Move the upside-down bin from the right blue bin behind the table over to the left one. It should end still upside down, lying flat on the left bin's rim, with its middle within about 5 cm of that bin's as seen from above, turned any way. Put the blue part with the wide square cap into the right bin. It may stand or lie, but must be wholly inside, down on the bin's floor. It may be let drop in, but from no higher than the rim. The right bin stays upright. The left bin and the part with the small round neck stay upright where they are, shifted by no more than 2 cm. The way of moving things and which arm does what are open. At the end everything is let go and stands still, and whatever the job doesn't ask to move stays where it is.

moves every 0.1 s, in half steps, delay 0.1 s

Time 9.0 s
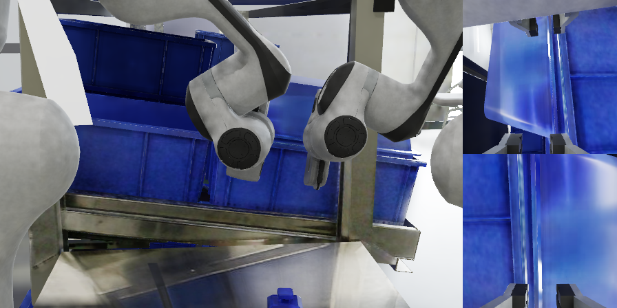C514 R545560534501523597515404522022e586465417 L513551526517506598482598497023e439468420

R496508504 L502504504
R496506504 L502504502
R496506502 L502504502
R496504502 L502504502
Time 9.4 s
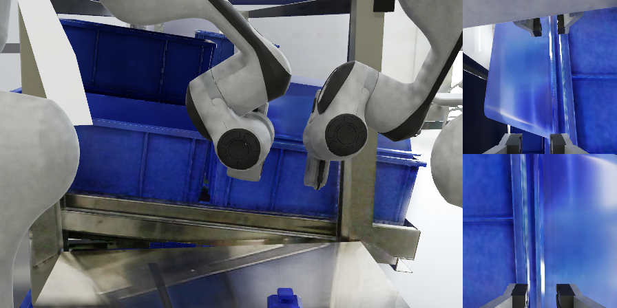C514 R545561534500525597515404524022e586465417 L513551526517506598484599497023e439468421

hold
hold
hold
hold
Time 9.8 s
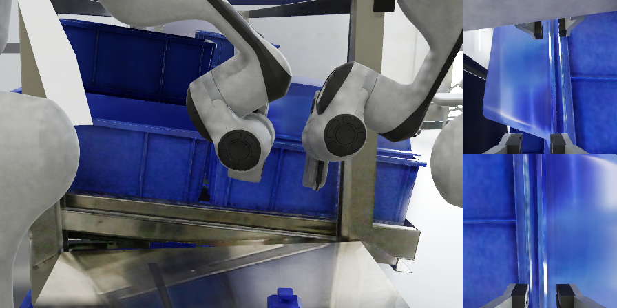C514 R544561534499525597515404525022e586465418 L513552527517506598484599497023e440469421

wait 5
R502500508492500502500
R501502518486500501500
R501500520486500501500
R501502524492500502500
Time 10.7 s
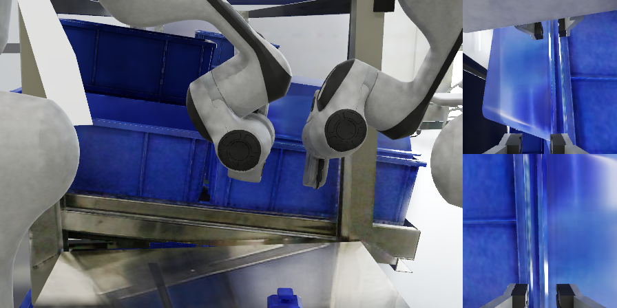C514 R545561535499529596515406529022e586466418 L514552527517506598485599497023e440469421

R501508522
R499514522
R499514518
R497514520
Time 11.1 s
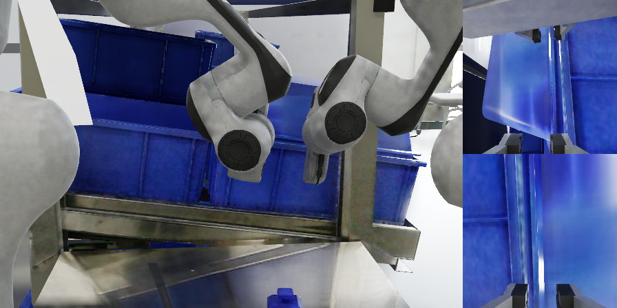C514 R545562538499531595515406530022e587467420 L514552527517506598485599497023e440469421

R497512520
R497508516
R497506512
R498504508
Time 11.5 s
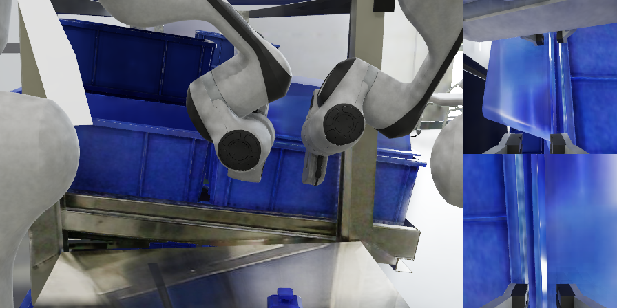C514 R545562540499531595515406531022e588468422 L514552527517506598485599497023e440469421

R498504504
hold
R500502502498500500478
R500502502498500500478
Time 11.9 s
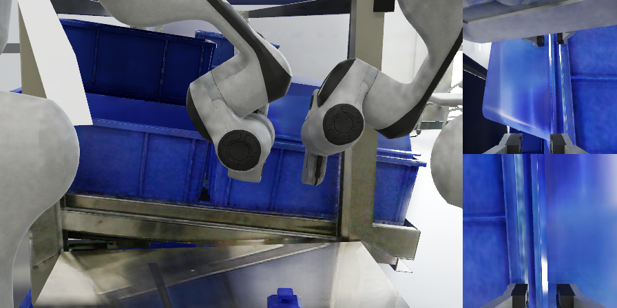C514 R545563540499531595515406531014e588468422 L514552527517506598485599497023e440469421

R500500504500502500493
R500498502500502500493
R500498502500502500493
hold
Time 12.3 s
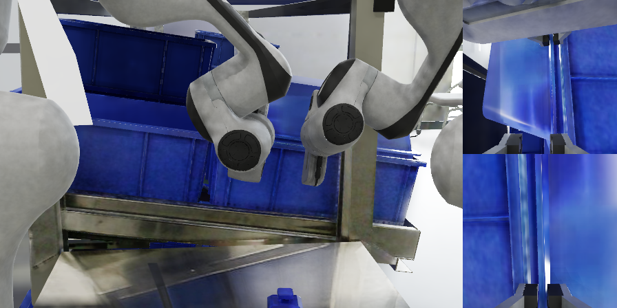C514 R545563540499532595515406532007e588469422 L514552527517506598484599497023e440469421

hold
hold
hold
R502490496
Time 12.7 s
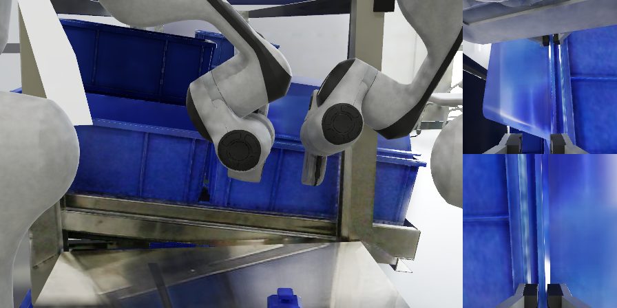C514 R545563540499532595515406532007e588469422 L514552527517506598484599497023e440469421

R503484490 L500500502
R503482488
R505476488504500500493 L502500508
R505470488508498500493 L503500512
R505470488508498500493 L503500512e516502499
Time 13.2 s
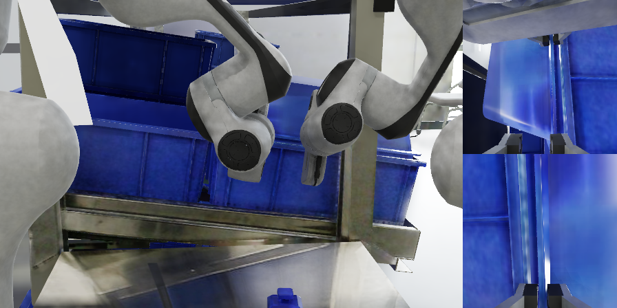C514 R545563540499532595515406532007e588469422 L514551527517505598484599497023e440469421

R507464488518500501493 L505504514e520504501
R507458488528502500493 L507506518
R507454490538502500493 L507506520
R507454490544502501493 L507506522
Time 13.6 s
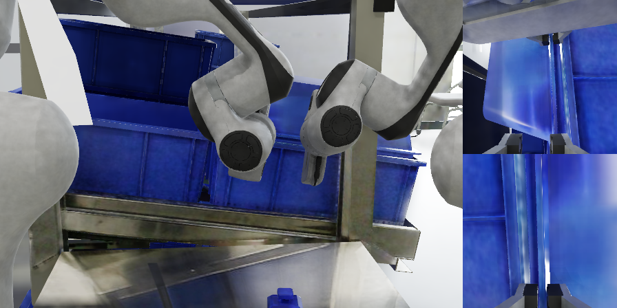C514 R545562541501528596515405528007e588469422 L514551528517504598483599499023e441469421

R504454492544502501493 L505508522494500496500
R503464488542500500494 L505512520494500496500
R499474484530498502494 L503514516494502498500e516506503
R497482484520496501495 L503516512494502498500e516506501
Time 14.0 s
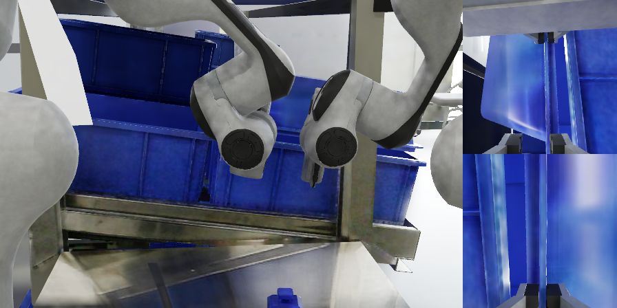C514 R546559542505510599515401509005e587469423 L515550530517503599483599500023e442469421

R497484484514494503495 L503514510494502498500
R497482484512494503495 L504510506494502496500
R497482484512494501495 L502508506492500496500
R497482484510494501495 L500506508494500496500
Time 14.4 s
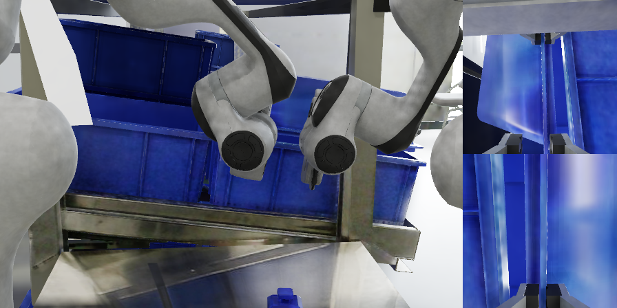C514 R546559542505508600515401507005e587469423 L515551530518504598483598499023e443470421

R497484484508494500495 L498504506
R497484486506496500495 L498504504
R497484488 L500504500
R499484490 L500504498
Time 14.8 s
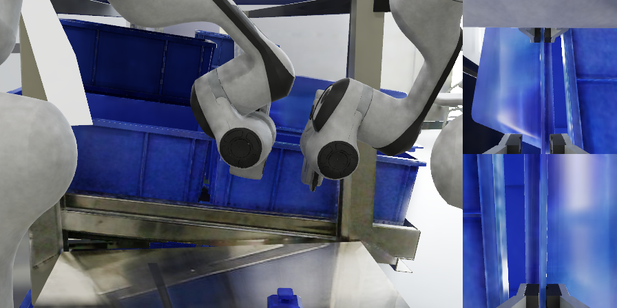C514 R546558541503504600515401504005e587469423 L515552531518505598484599498023e444470422

R498488494
R498492498
hold
hold
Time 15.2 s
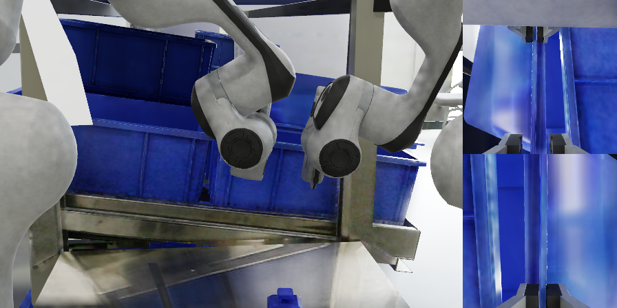C514 R546556539502503600515401503005e586467421 L515552531518506598484599497023e444470422

R500504502
R500506502
R500506502
R500506502
R500506502
R500506502
R500506502
R500506502 L502496506
R500504502 L501494512
R502504504 L503494522
R502502504 L504498526
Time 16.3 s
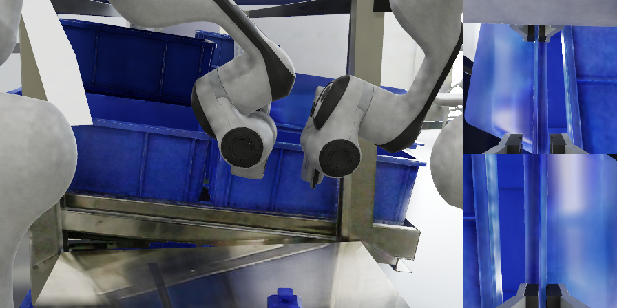C514 R545556539502503600515401503005e586467421 L515551532518505598485599497023e444470422

R502502504 L505504524
R502500504 L507508524e516512509
R502500504 L509510523e520512507
R502498504 L509508521
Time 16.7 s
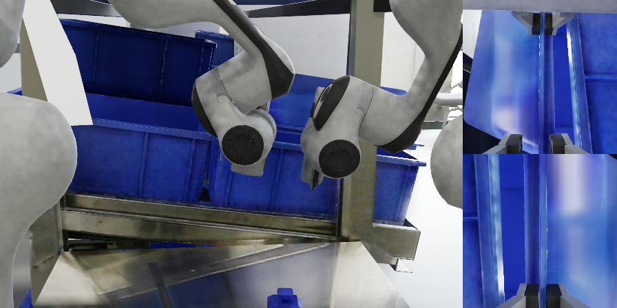C514 R545557539502504600515401503005e586467421 L515551535517505598484599498023e445471423

R502498504 L511506521
R502498504 L511506521
R502498504 L507506516
R502500504 L505506512
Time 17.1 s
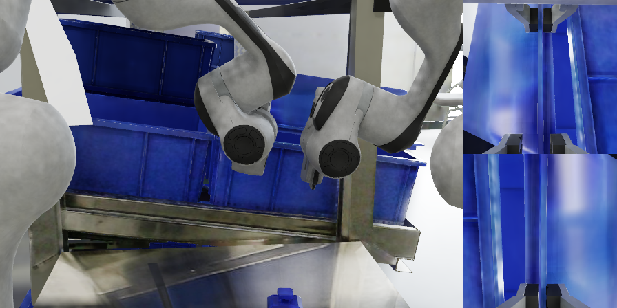C514 R545557539502504600515401503005e586468421 L516551538517505598484599498023e446473423

R502500504 L506506508
R504500502 L506504504
L506504502
L504502502
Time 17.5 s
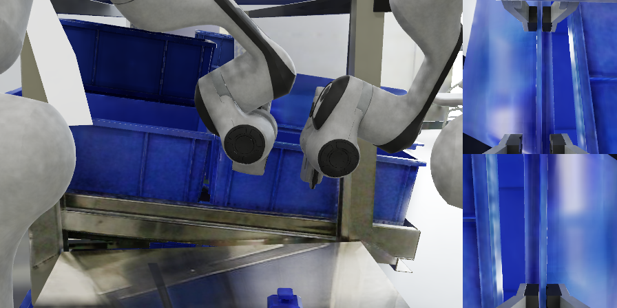C514 R545557540503504600515401503005e586468421 L516551538517505598484599498023e446473424

hold
hold
hold
L500500500500500500477
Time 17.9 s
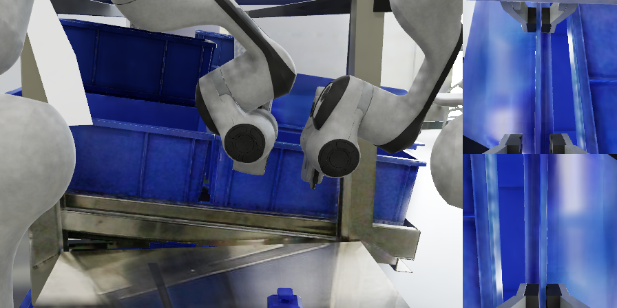C514 R546557540503504600515401503005e586468421 L516552539517506598484599497023e446474424

L500500500500500500477
L500500500500500500490
L500498500500500500495
L500498500502500500495
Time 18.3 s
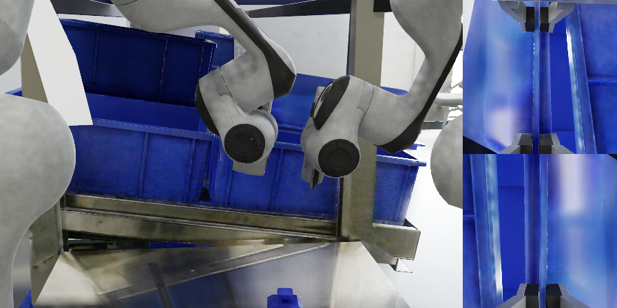C514 R546557540503504600515401503005e586468421 L516552539517506598484599497005e446474424

L500498500502500500495
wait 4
R496500508 L498494506
R493500518 L497492512
R492500528 L495492518
R490502535 L495494524
R478502535500496500495 L483494515
R468502530e483514521 L472494506500498502495e505488488
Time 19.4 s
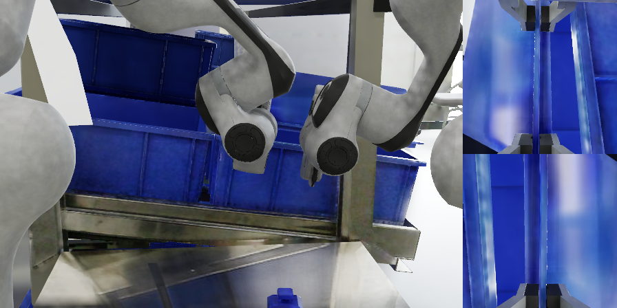C514 R545556542503503600515401503005e586468422 L516551541517505598485599497005e447474425

R443498523500490500495e473512518 L448492495500496502495e499474476
R423492516500488500495 L427488484500494502495
R403486508502486502495 L409480477500492500495
R396482502502484502495 L400476470500492500495
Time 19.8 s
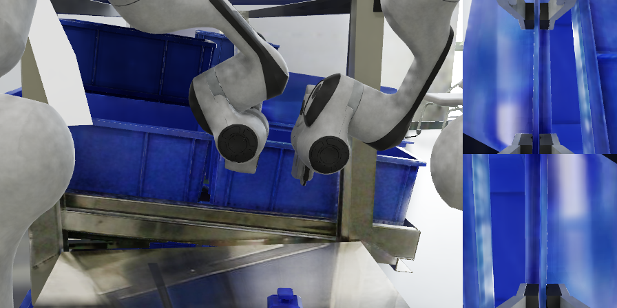C514 R539556544500504600515401503005e584470424 L510551543514504599484599498005e446474424

R404484500502486500495 L408478467500494500495
R414486499502486500495 L418480467500494500495
R426488500502488500495e468504504 L432482468
R436490500502490500495e468504504 L442484469500496500495
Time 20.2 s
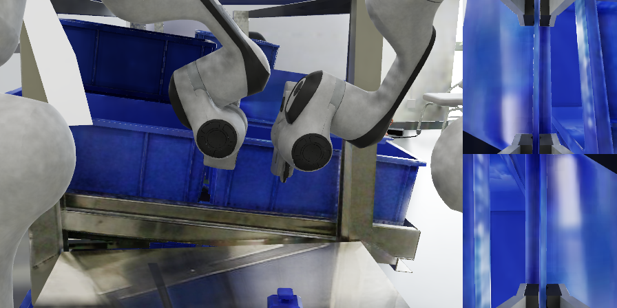C514 R527554544494502600515401503005e581470425 L498549542509505599484599497005e444469421

R444492501500492500495 L450486471e496468464
R452492501500492500495 L458486472e500470466
R464494502500494502495 L468488472
R470496502 L473490474502500500495
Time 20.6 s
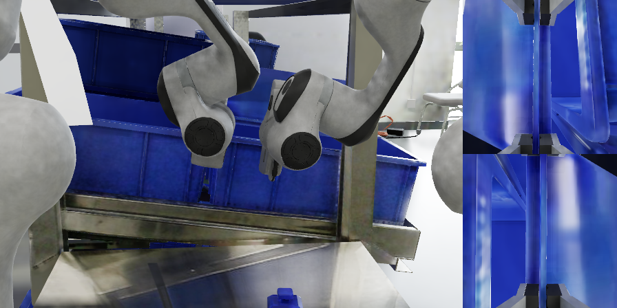C514 R521553543491502600515401503005e578471426 L491548542507505600484599496005e443467419

R472496502500494500495 L475490475
R470496502e476500499 L473492474
R468496502e474500499 L471490474
R470496500 L473490474
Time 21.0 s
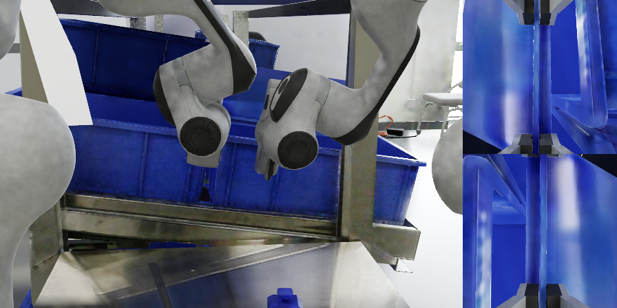C514 R518553543489502599515401503005e577471426 L489548541506505600484599496005e443466418

R476494501 L481488475
R482494501 L487488475
R486494501 L491488475
R488494501 L493490476
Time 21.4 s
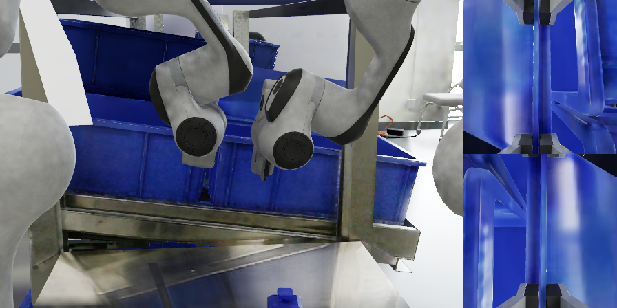C514 R516553543489502599514401503005e575471426 L487548541505505600484599496005e442466417

R488494499 L493490476
R490494501 L493490476
R494494502 L499490478
R500496504 L503490480
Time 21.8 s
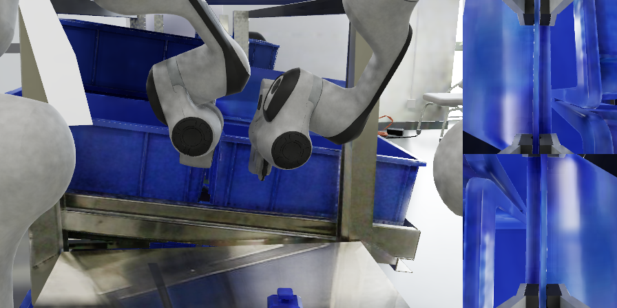C514 R515552543488502599514401503005e574471426 L486548541505505600485599496005e442465417

R502498504 L507492482
R504498504 L507494484
R504500504 L507494484
R504500504 L507496486
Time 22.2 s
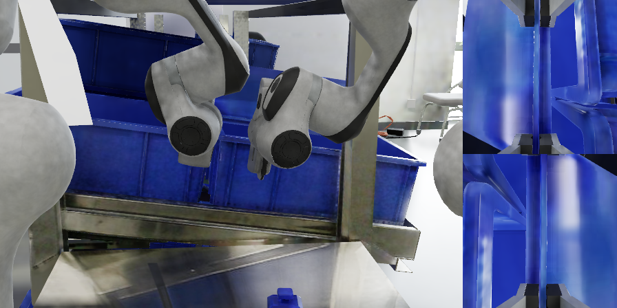C514 R515552543487502599515401504005e574471425 L485547540506504600485599497005e442464416

R504500504 L507496486
R504500504 L507496486
R504500504 L507496486
R504500504 L507496488
R504500504 L507496488
R504500504 L507496488
R504500504 L507496488
R504500504 L507496488
R504500504 L507496488
R492498502500498500495 L497496490500500500495
R482498501502496500495 L485494489502498500495
R452492495502492500495 L454490493502494500495
R426488490502488500495 L428486496502492500495
R428490490502488500495 L430488498502492500495
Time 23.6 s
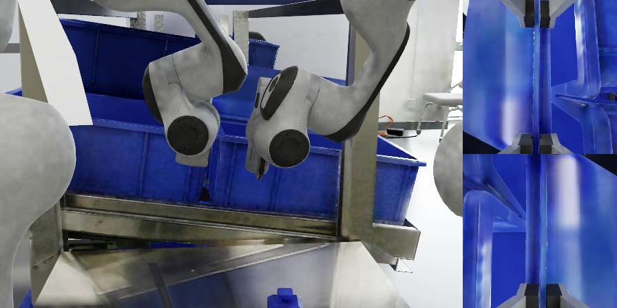C514 R512551542486502599515401504005e573471425 L483547539505504600485599497005e441463415

R417490487502488500495e470508504 L418488501502490500495
R411492485502486500495e466510504 L410490503502490500495
R425496488502488498495 L426494504502492500495
R419496487502488500495 L418492501502490500495
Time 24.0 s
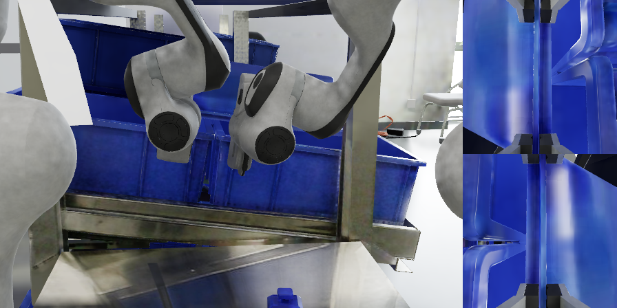C514 R500548541479500598515401503005e569472426 L470544539501503600485599497005e438461412

R418496489502488500495 L420492499502490500495
R428498492502490498495 L428494498502492500495
R432498494502490498495 L432494498500492500495
R438500496500492498495 L440496499500492500495e497492488
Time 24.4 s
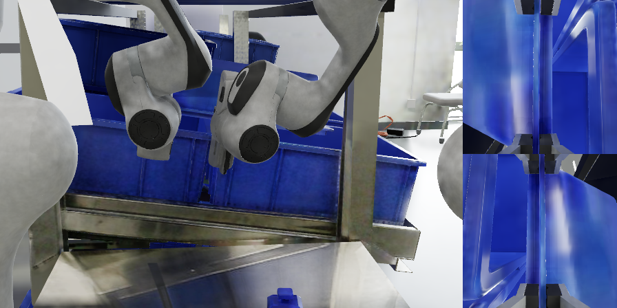C514 R490547539475499597516401503005e566473426 L460542538497502600485599497005e436459410

R446500499500492498495e476512507 L448496499500492500495e501494490
R454500501500492498495e476512505 L454496499
R462502502 L464498498
R468502500 L470498498
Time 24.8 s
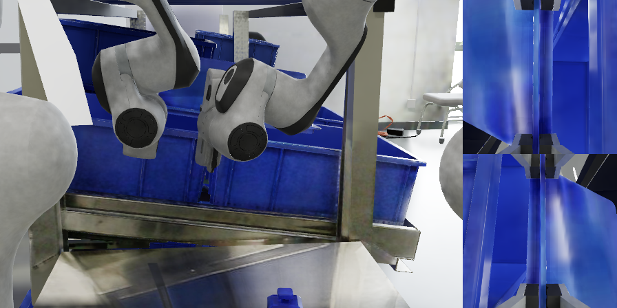C514 R484546539471499596515401503005e563474426 L454542538494502600484599497005e436458408

R478504501 L480500499
R480506501500498500495 L482502501500498500495
R480506503 L480502501
R476506503500496498495 L478502501500496500495
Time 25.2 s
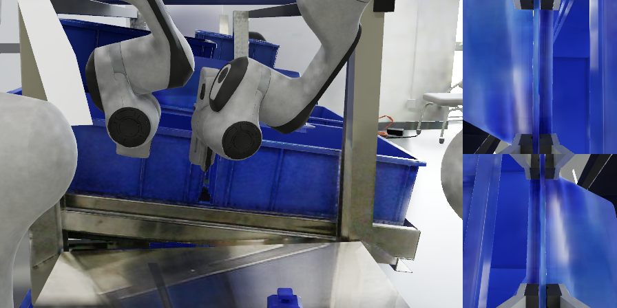C514 R481545538470499595515401503005e562474426 L451541538493501600484599498005e435458408

R476506503e480508501 L478502501
R480506503e480506501 L482502501
R486506503 L488502501
R490506501 L492502502
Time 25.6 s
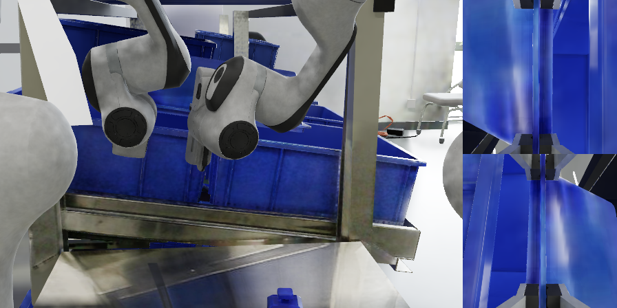C514 R478545538469499595514401503005e560474426 L449541538492501600484599497005e435457407

R494506502 L496502500
R496506502
R496506502
R496506502
R496506502
R498504502
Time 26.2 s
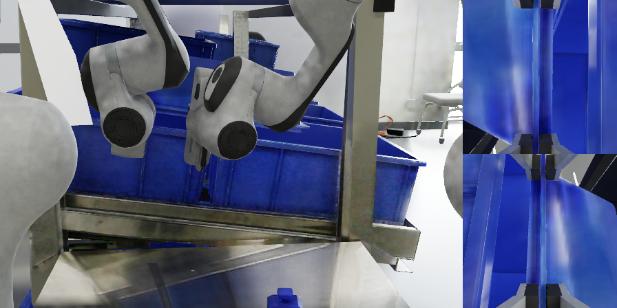C514 R478546538469499595514401504005e559475426 L448541538492501600484599497005e435457407

R500504502
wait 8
R500502500500500500520
R500500500500500500520 L500498500
R502500492500500500518
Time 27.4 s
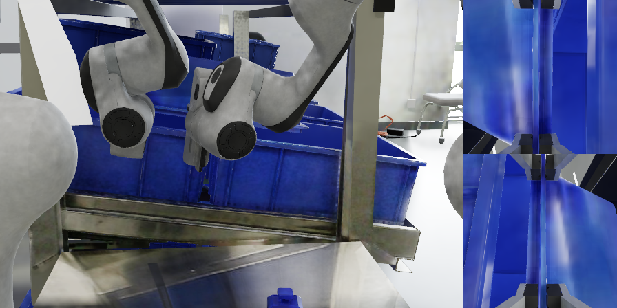C514 R477545539469499595515401503016e559475426 L448541537492502600484599497005e435457407

R507504478 L496496502
R532510458500502500500 L494492506
R557514441498504500500 L492490508
R587518445498510500500e515452447 L492490508
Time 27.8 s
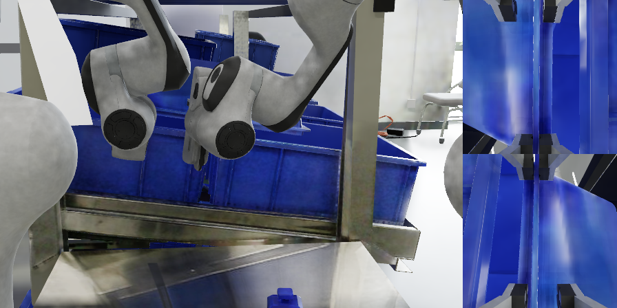C514 R477546539469498595515401503023e559475426 L449542537492503600484599496005e435457407

R611514452498514500500e521448443 L492490508
R614506463498514502500 L492490508
R616502465498516502500 L492490508
R616504465498516504500 L492490508
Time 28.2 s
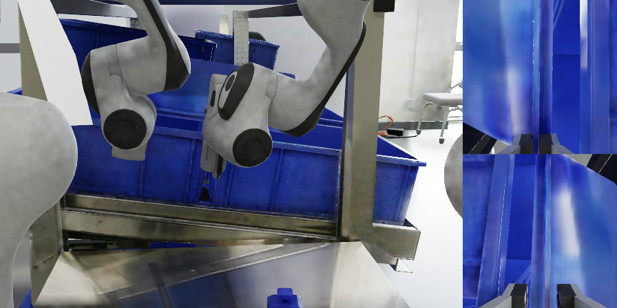C514 R488549537473500596513401504023e561472424 L449542537492502600484599497005e435457407

R610506466498516504500 L492492506
R614508467498518504500 L494494504
R618510467498518504500 L496498502
R610508466498518504500
